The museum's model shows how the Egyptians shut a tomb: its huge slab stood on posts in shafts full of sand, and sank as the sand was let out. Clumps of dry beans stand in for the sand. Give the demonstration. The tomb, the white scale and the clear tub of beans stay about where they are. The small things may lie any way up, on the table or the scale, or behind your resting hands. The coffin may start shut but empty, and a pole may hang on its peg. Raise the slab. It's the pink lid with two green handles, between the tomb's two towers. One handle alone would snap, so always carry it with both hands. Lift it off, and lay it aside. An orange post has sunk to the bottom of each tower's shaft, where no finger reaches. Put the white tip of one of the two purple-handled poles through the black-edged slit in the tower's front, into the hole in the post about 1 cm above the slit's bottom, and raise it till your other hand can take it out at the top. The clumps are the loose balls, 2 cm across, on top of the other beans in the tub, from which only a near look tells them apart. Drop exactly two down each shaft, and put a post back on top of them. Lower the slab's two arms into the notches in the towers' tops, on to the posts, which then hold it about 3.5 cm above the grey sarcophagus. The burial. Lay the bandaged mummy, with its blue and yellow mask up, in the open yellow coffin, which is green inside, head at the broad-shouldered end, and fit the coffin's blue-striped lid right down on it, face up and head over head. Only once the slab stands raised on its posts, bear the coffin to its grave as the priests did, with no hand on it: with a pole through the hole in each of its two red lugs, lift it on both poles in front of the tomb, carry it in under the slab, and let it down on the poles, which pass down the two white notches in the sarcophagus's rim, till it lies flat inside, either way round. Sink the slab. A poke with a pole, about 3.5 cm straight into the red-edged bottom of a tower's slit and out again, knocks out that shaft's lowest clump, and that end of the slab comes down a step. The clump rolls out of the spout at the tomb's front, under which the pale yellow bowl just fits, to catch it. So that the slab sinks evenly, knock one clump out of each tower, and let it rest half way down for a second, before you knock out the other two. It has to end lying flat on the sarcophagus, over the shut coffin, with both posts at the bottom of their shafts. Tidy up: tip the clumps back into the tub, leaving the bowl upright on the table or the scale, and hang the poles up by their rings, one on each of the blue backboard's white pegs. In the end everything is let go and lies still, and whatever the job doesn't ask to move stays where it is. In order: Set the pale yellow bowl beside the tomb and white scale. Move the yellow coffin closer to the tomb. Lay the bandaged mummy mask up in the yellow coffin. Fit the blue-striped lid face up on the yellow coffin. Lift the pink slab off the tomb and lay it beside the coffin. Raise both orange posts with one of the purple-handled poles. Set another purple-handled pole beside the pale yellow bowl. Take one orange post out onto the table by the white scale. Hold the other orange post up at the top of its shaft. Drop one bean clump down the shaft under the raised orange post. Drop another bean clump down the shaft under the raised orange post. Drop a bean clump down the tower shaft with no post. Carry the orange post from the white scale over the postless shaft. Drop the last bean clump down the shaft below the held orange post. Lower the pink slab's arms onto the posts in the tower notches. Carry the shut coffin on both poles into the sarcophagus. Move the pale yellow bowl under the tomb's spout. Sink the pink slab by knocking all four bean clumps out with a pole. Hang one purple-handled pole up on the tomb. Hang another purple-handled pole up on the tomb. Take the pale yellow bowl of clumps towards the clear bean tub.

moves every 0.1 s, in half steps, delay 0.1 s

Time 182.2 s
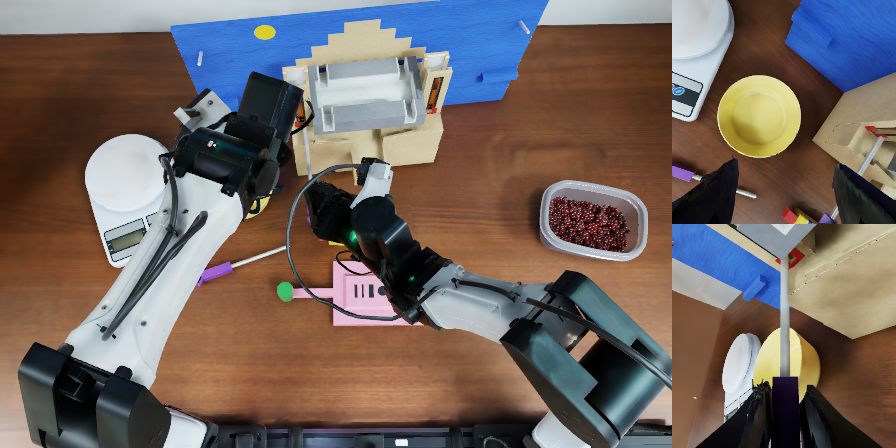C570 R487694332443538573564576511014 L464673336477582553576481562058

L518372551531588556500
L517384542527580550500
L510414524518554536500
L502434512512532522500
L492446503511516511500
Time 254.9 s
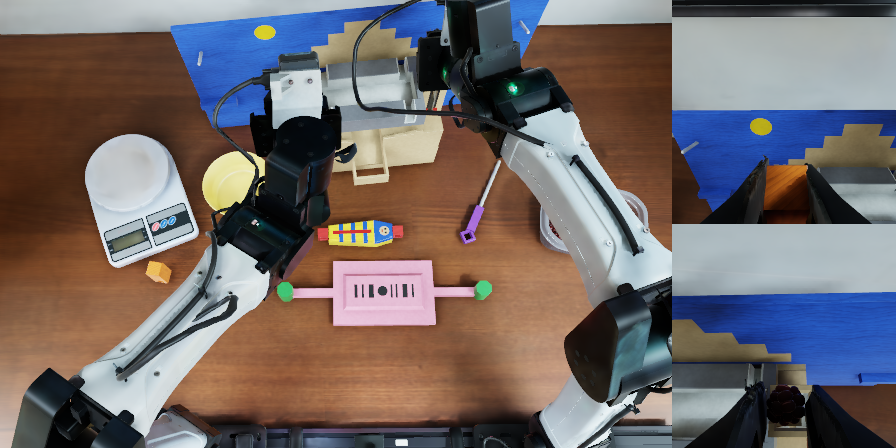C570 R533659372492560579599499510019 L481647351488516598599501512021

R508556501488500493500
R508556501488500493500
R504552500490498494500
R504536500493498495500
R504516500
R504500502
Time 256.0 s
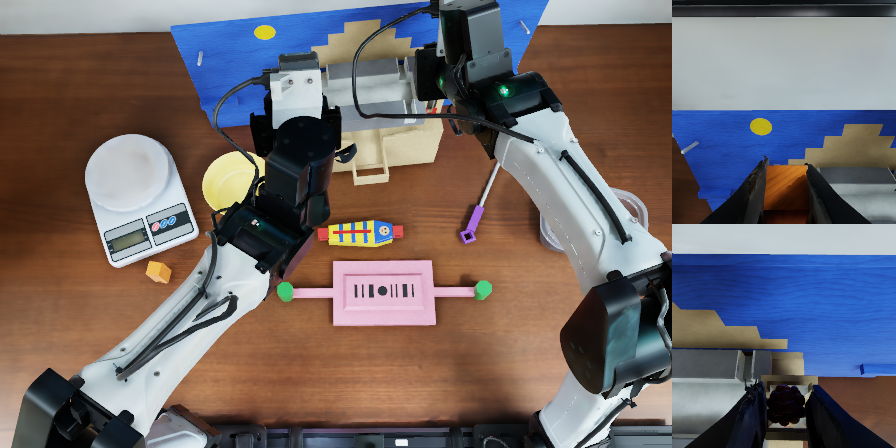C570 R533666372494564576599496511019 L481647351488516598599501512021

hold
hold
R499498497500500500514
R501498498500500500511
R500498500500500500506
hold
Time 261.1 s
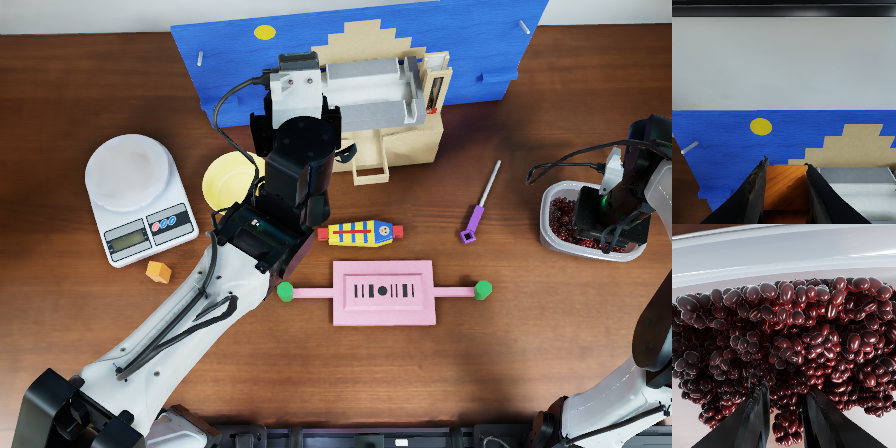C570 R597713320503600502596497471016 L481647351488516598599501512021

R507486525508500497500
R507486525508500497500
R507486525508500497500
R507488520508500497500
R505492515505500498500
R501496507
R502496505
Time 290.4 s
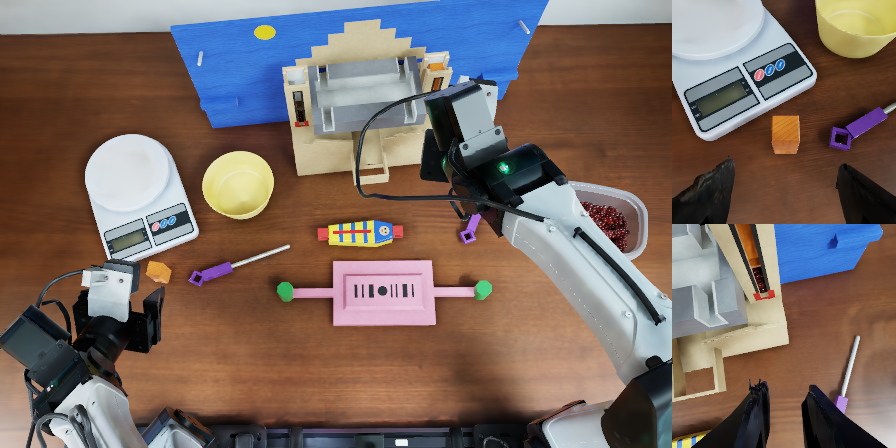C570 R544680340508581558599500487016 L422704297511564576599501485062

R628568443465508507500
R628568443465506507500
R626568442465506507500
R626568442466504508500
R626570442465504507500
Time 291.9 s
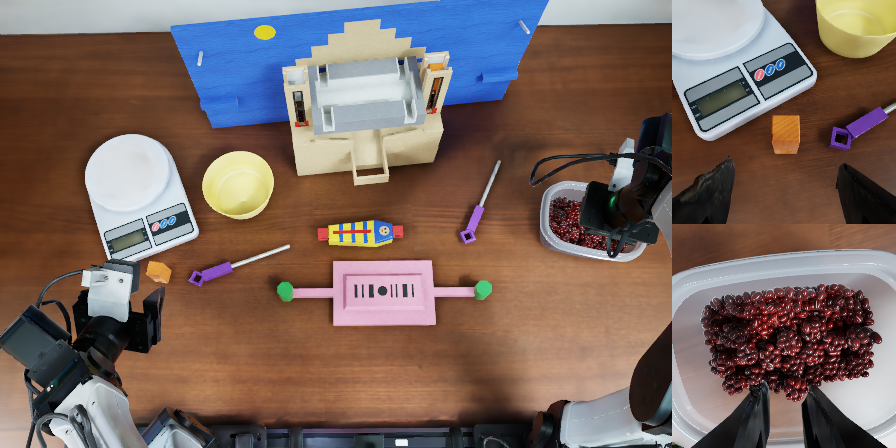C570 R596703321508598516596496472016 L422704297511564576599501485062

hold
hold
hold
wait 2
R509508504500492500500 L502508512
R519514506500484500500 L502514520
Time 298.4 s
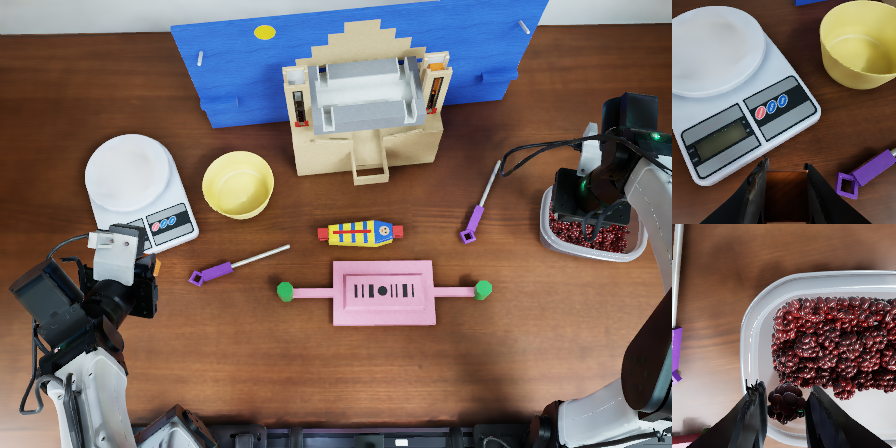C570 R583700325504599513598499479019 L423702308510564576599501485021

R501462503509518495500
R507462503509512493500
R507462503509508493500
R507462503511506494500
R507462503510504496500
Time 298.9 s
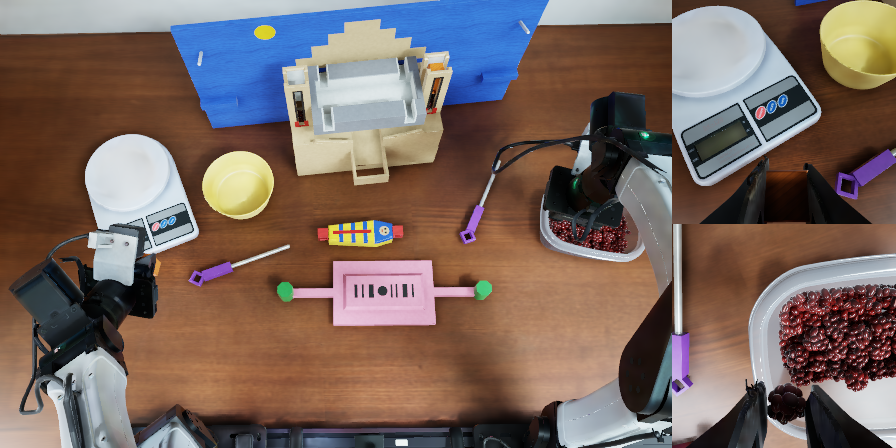C570 R583700325505599513596498473019 L423702308510564576599501485021

R507466505509502495500
R505478504506502496500
R503488508
R501490507
R500490506
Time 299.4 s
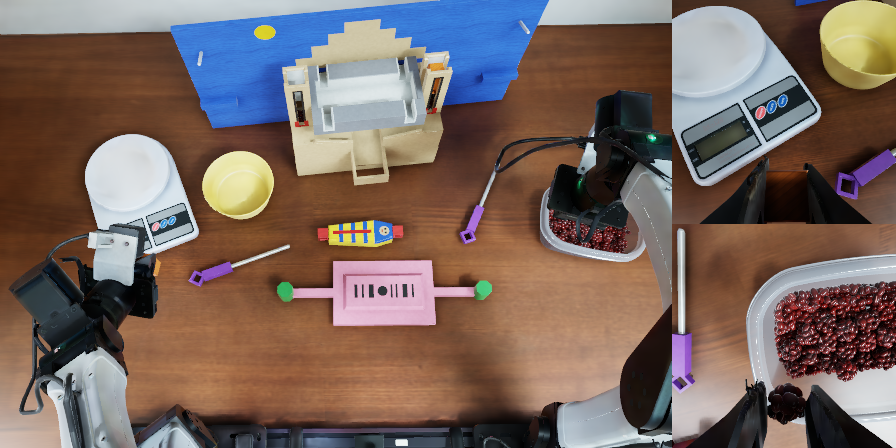C570 R583697324508599515596497471019 L423702308510564576599501485021

R500492506
R500494504
hold
hold
hold
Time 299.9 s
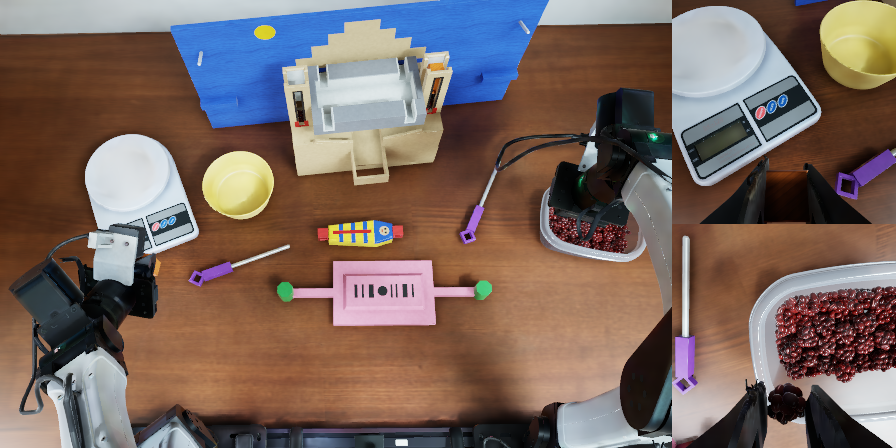C570 R583696325508598516596497471019 L423702308510564576599501485021

hold
R471490512506496500500
R443478522513492499500
R400460536524490499500
R378448549533490499500
R367442555538492498500
R367442553538494498500
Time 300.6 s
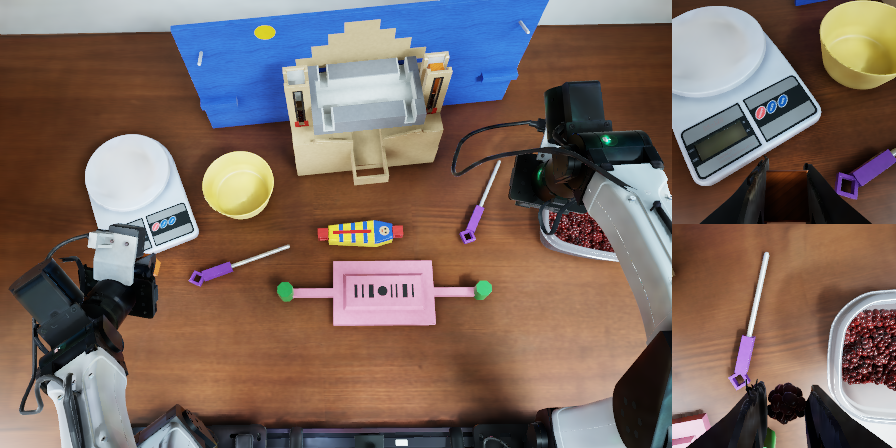C570 R565689331506595530598499482019 L423702308510564576599501485021

R372444553536496498500
R374444553536496496500
R374446558536496496500
R376458559535496495500
R378470559532496492500
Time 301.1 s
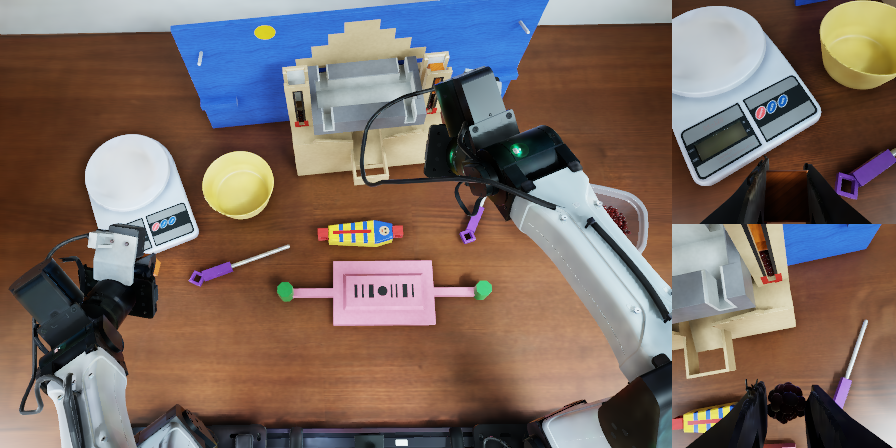C570 R531672342499581559600504495019 L423702308510564576599501485021

R378472559532496492500
R375468560532496490500
R374468562534494491500
R372468561534494491500
R374470562533494488500
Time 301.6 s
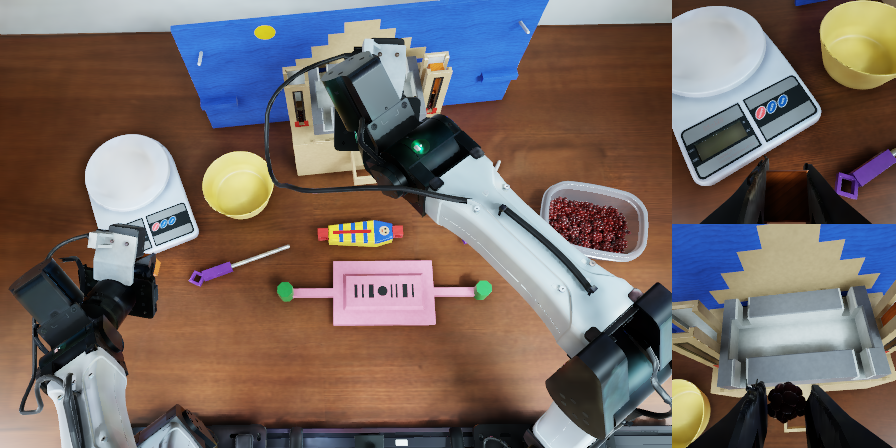C570 R501661353493563577600505505019 L423702308510564576599501485021

R388486560530494485500
R406504558526494485500
R447542554513498484500
R477572551506500485500
R496576542500502485500
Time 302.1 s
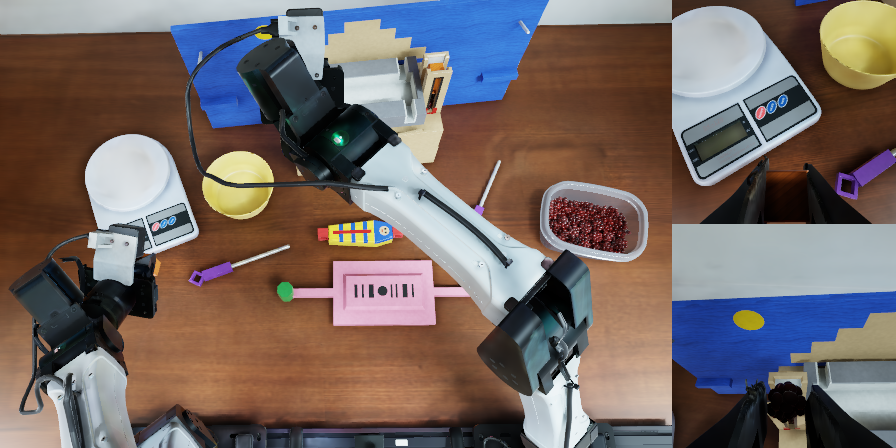C570 R483655361490549587599503510019 L423702308510564576599501485021

R502574531497500486500
R506568522495502487500
R509562519495502487500
R510566517493502486500
R510564517493502486500
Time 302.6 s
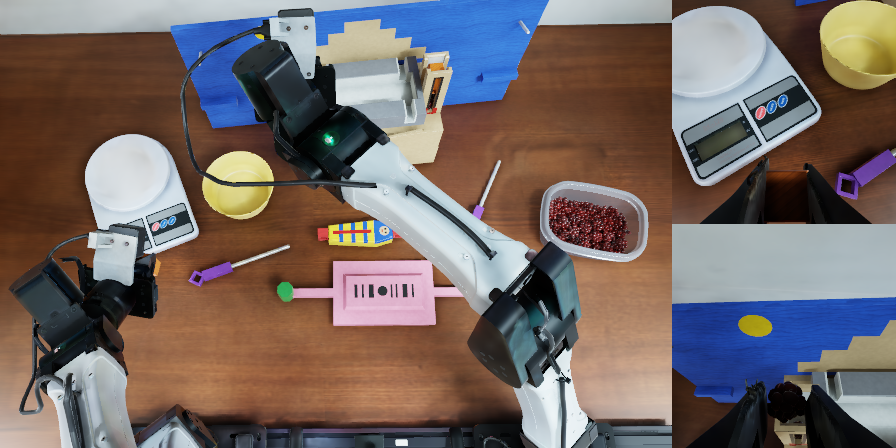C570 R481657364489547588599502511019 L423702308510564576599501485021

R510564517492502488500
R510564517492502488500
R509558515494502489500
R508540508495502491500
R506516502
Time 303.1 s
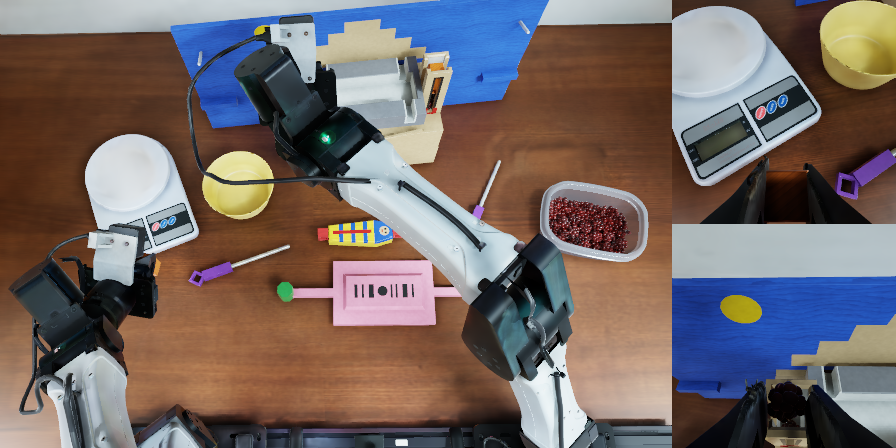C570 R482665366492550586599497511019 L423702308510564576599501485021

hold
R503496499
hold
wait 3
R500498500502500501514
R500498500502500501512
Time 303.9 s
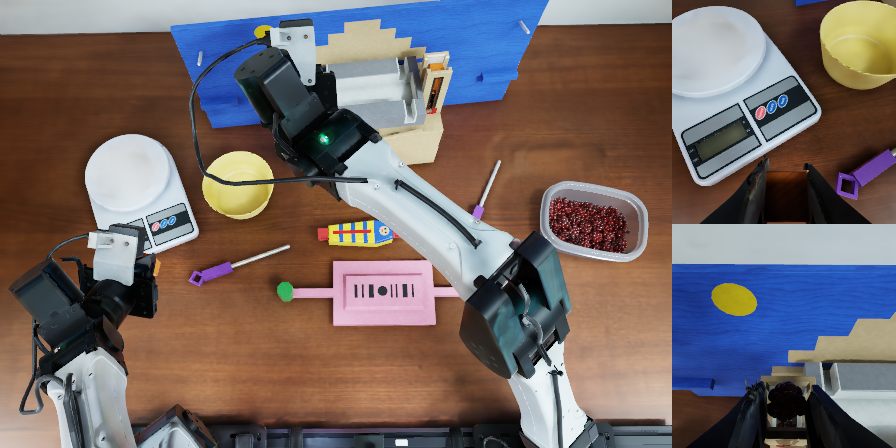C570 R482666366493550586599496510023 L423702308510564576599501485021

R500498500500500500507
R500492500
R500490500
R500492500
R500492500 L506474526501498498490
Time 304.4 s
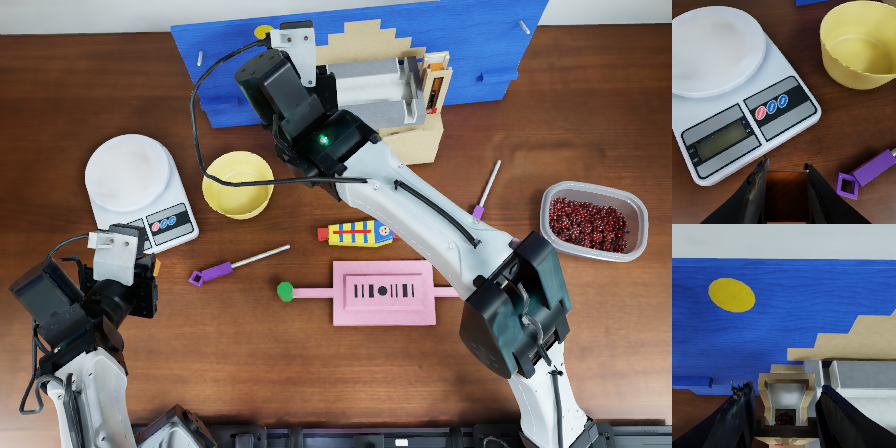C570 R482666366493551586599496510030 L423702308510564576599501485021

R500492500 L511448552503494499490
R500480494504500502500 L522420583505488498490
R502470486 L529416592502482494490
R505444467510500502500 L539418594500476494490
R506418448514498504500 L543420594500472494490
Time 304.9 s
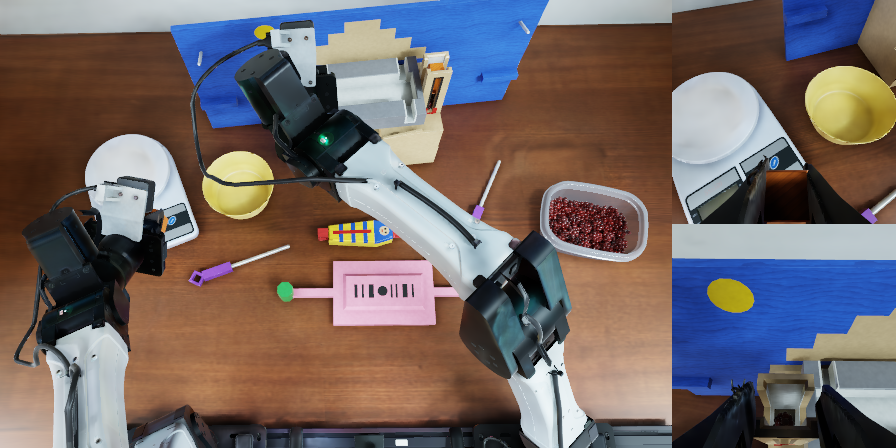C570 R483666365494550586599495509030 L431684326511559580599504484021

R533434427512492503534 L552428589499470493490
R550460412507484503534 L555434586497468492490
R574510405499478497516 L561438582498468495490
R581544404493472497500 L566438582499468497490
R586564404487468495500 L569442579501468498490
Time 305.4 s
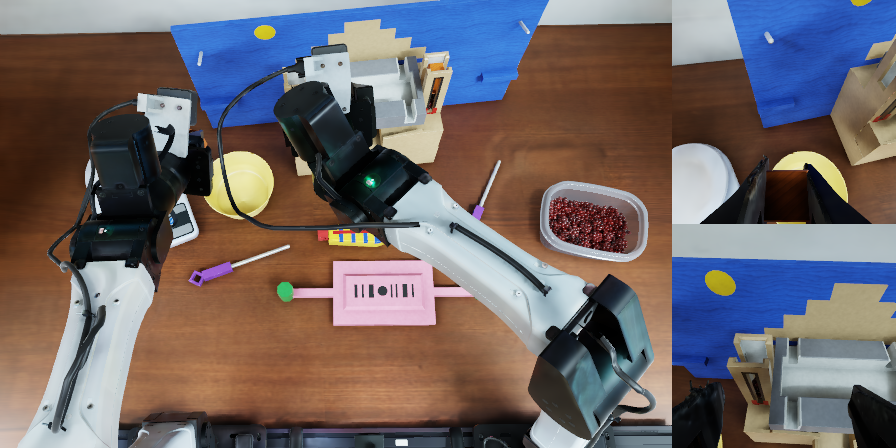C570 R496662349488547588599495516064 L450665345507555583600502491021

R589568407487466495500 L572444578501468498490
R582564407488462497500 L577448576500468500490
R580562403488460497500 L581446575502470501490
R578564402486460496500 L578452572504470502490
R576564402488458497500 L576460567504470502490
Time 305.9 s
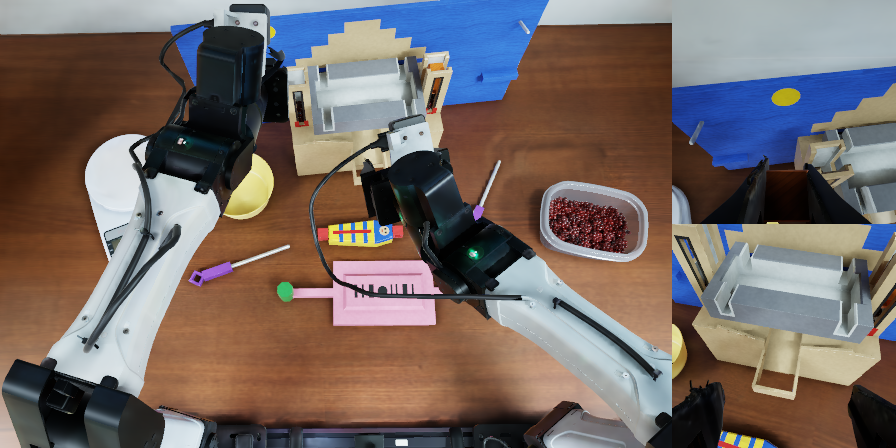C570 R519675333479555581595493529064 L471651360500553585600500499021

R573566403488458497500 L542498546493474501490
R571568402488456497500 L511534526485480500490
R568570399487454499500 L486558512480484502490
R567572396487454499500 L485564511478488502490
R564570394487452499500 L485556509480492502490
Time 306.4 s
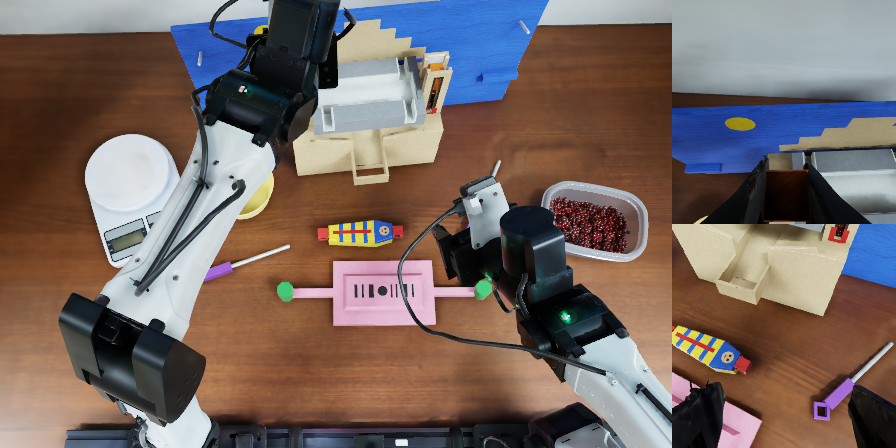C570 R543688315471563572590492543064 L482650366494557582600500507021

R558566397489448500500 L485546509484494502490
R556564398493446501500 L486534507489494500490
R552560401498442504500 L484526506493494501490
R522548431507444505500 L484526506493496501490
R492536466517448505500 L484526506493496501490
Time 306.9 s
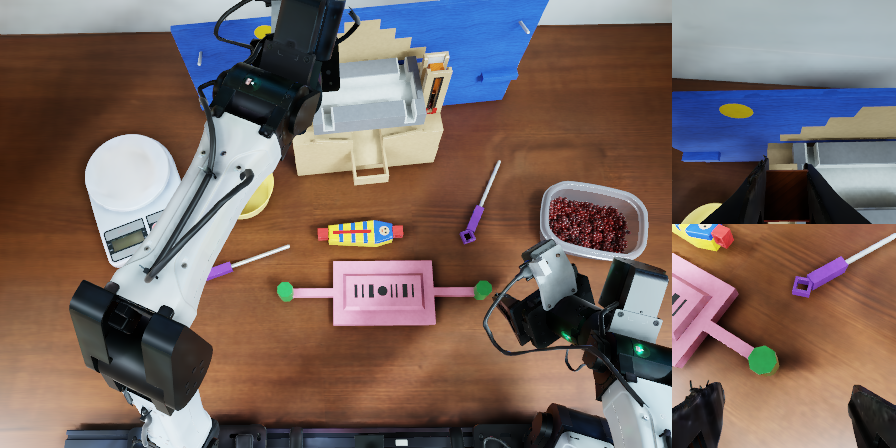C570 R566705294462575555582499558064 L482654366493562579600500509021

R469528491517458507500 L484526506492496503490
R462522502514474508500 L484526506492496503490
R467510501510484508500 L487524505493496501490
R469508491502490512500 L494514504
R473504491499492513500 L497506501
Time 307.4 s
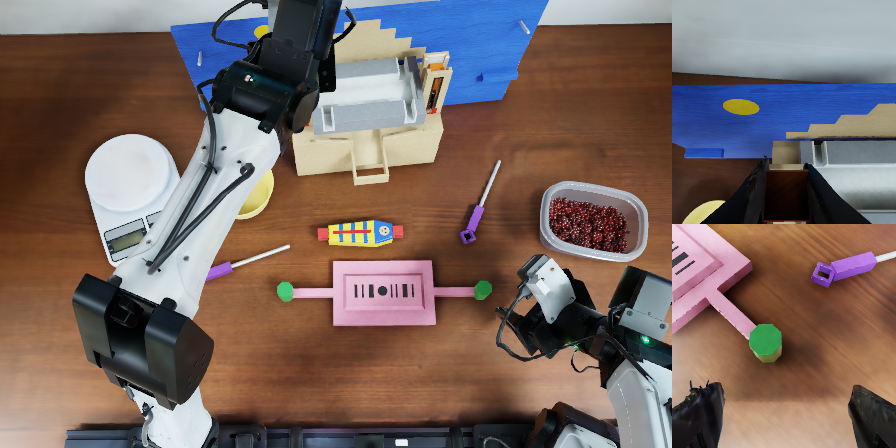C570 R565709295456572554573494568064 L480657366491564576599501511021

R474502494499492513500
R474500494499492513500
R476500494502492512500
R481500494501494509500
R487500495500496506500
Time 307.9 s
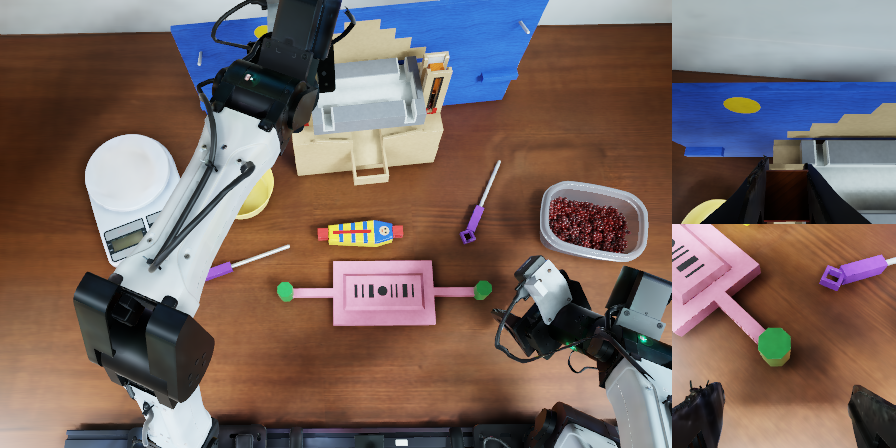C570 R563710294453571553571496570064 L480657367491564576599501511021

R493498497
R496500498
hold
hold
hold
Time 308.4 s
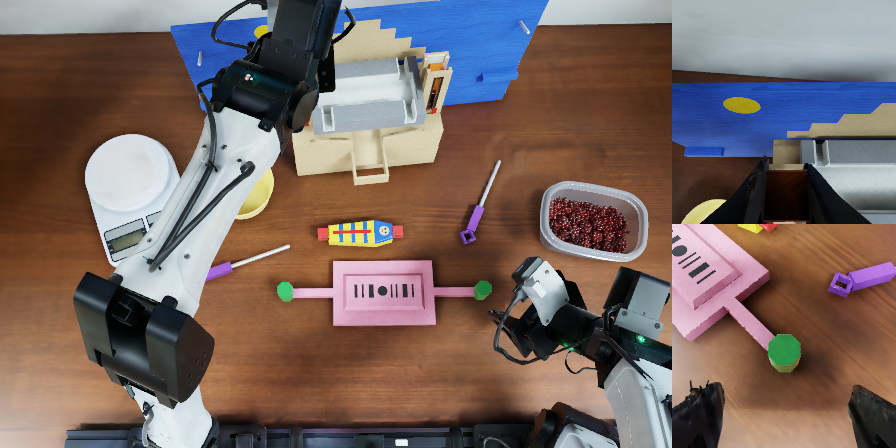C570 R561709294450569552570497571064 L480657367491564576599501511021

hold
L500502500
L500506500
L497512501
L497520501
L496528498
L497538492
L496542488
L496534488
L498530490
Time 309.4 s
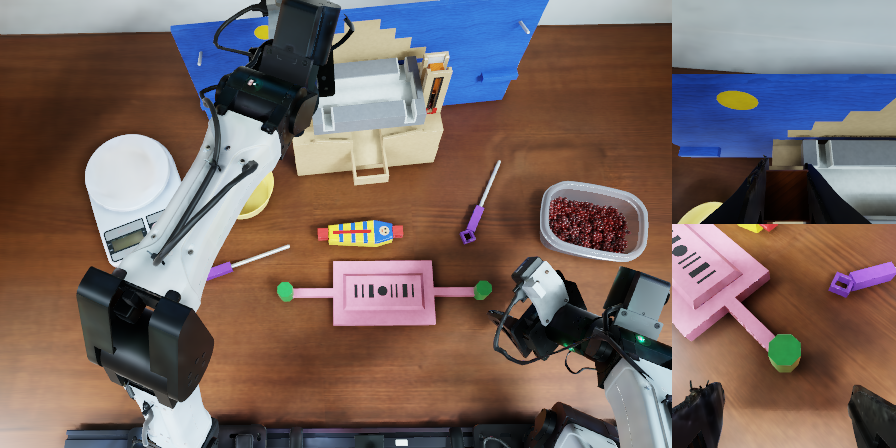C570 R561709294450569552570497571064 L480661367491564576599501512021

L497526492
L498524495
L500526496
L500522496
L497522497
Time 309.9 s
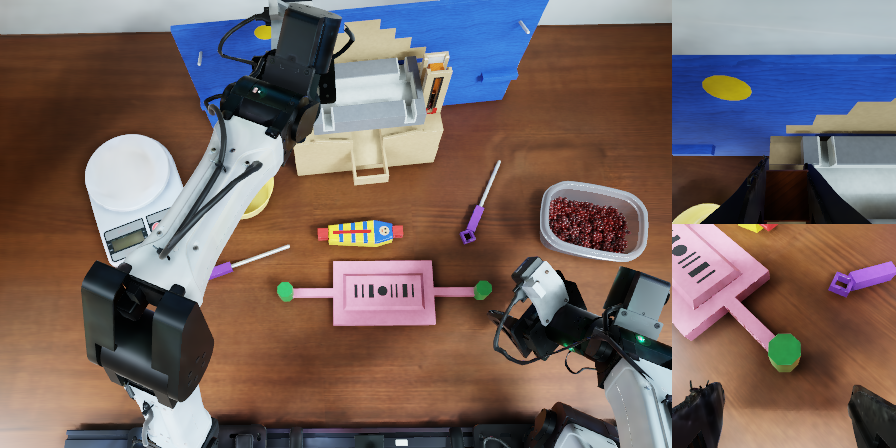C570 R561710294450569552570497571064 L480666368491564576599501511021

L497518497
L498518495
L498516495
L498516495
L498516495
L498516495
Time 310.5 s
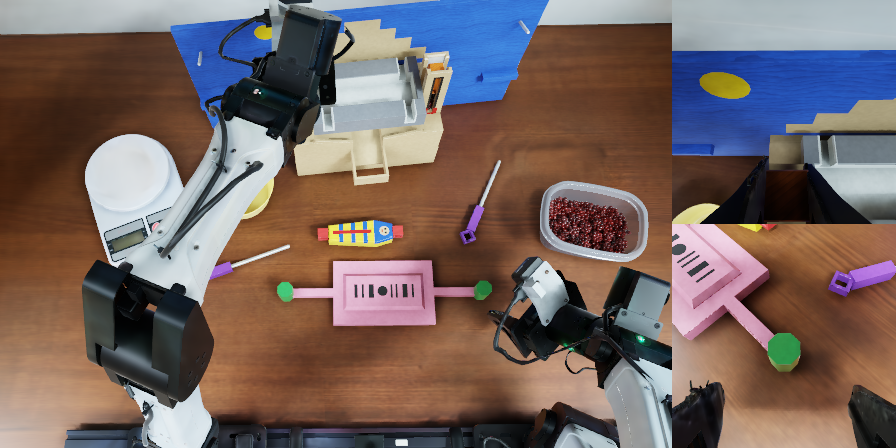C570 R562710294450570552570497571064 L480666368491564576599501511021

L498512495
L497508497
L497504497
L497500497
L497498497
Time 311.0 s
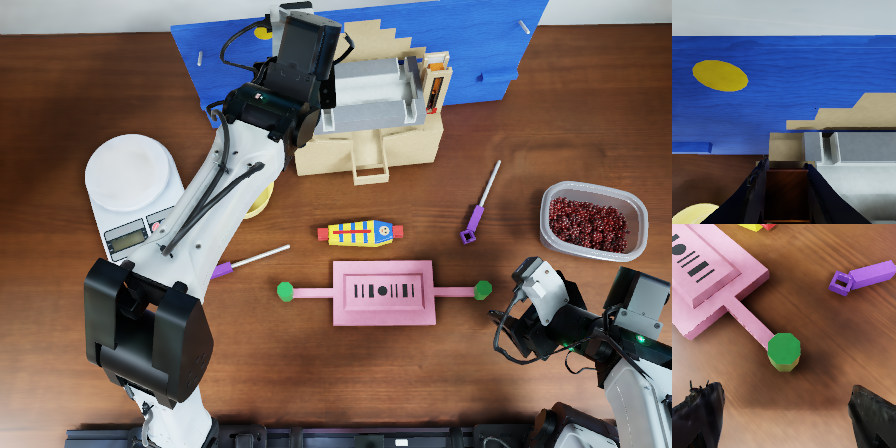C570 R562710294450570552570497571064 L480668368491565576599501511021

L499496497
L499496497
L499496497
L499496497
L499496497
L498496499
L498496499
L498496499
L498496499
L498496499
L498496499
L500496500
L500496500
L500494500
L500494500502500501518
L500494500502500501518
L500496500502500501514
hold
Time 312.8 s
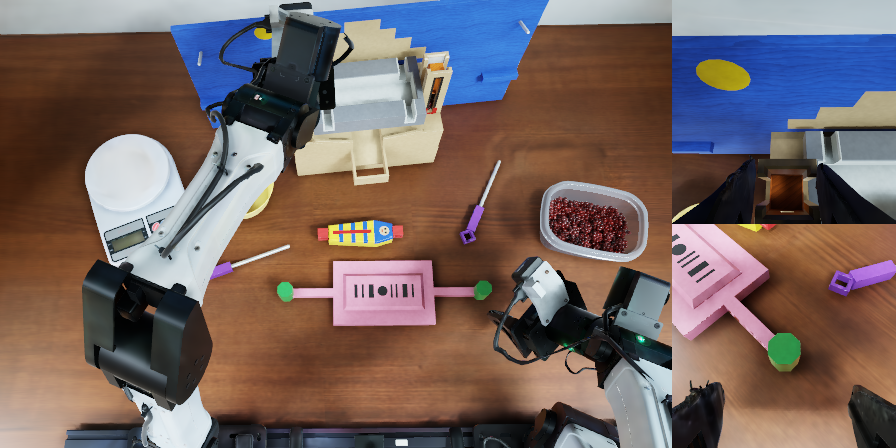C570 R562710294450570552570497571064 L480668367491564576599501511038

hold
L502506501
L502504501
L502504501
L503490493
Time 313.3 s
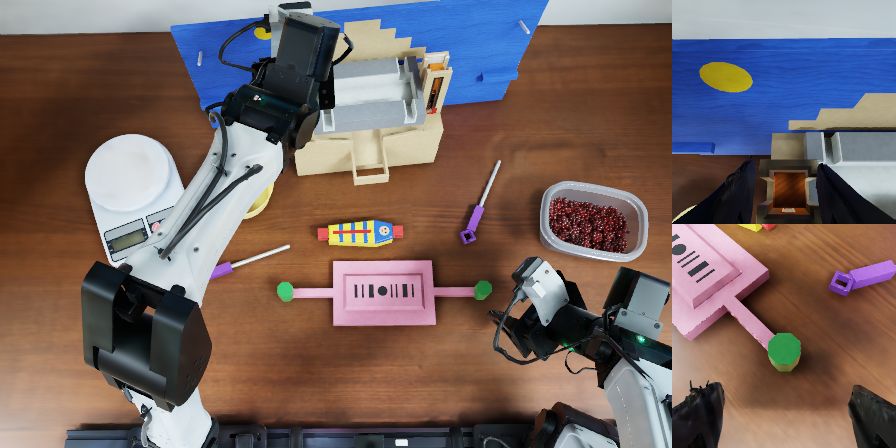C570 R562710294450570552570497571064 L480668367490564576599501511038

L502478484504500502500
L505452463508500501500
L503428445513500501500
L501466416508516501526
L492518395501530503526
L487574382493542506513
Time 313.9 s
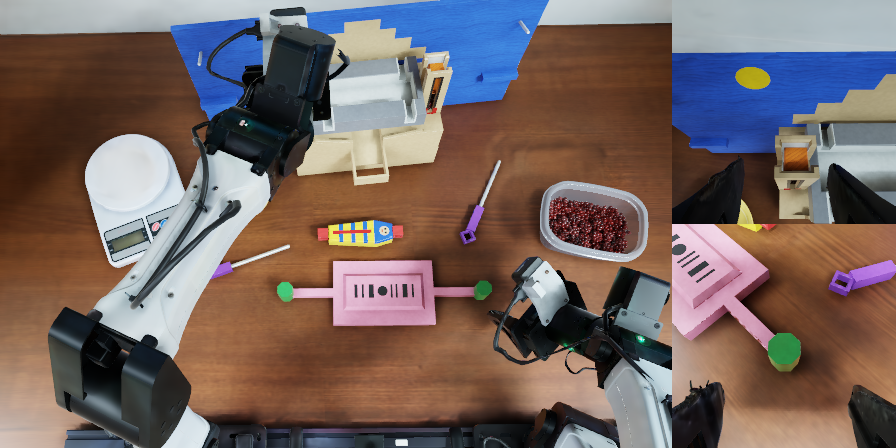C570 R562710294450570552570497571064 L477660355493558581600501508063

L495598377487554505500
L492606375485558505500
L492600375488560504500
L499596374488562502500
L501596373488564502500
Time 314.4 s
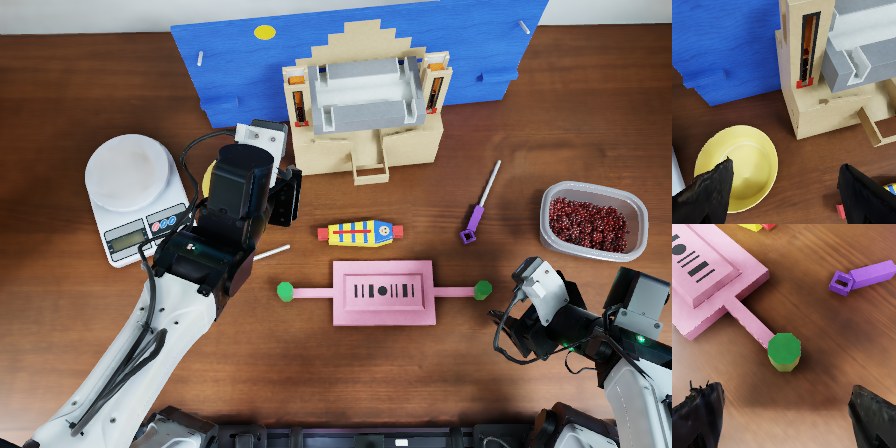C570 R562710294450570552570497571064 L470680328513563576598505479064

L504596372489566500500
L504594372490566498500
L507592369490568498500
L509594365488570497500
L521584394493564497500
